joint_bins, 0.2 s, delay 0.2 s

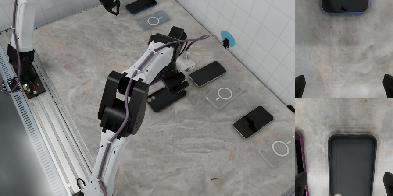R joints 33 134 118 -62 4 30, 439 -51 56, 22 3 -98, 3 -100 -2, 91. L joints 17 121 95 -48 3 17, 453 439 62, 30 3 -95, 1 -100 -3, 91. Camera 69 -465 832, 29 45 -85, 84 -54 0

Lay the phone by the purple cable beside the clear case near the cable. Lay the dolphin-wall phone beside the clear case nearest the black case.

128 128 127 123 124 129 251 128 128 128 128 128 128 253
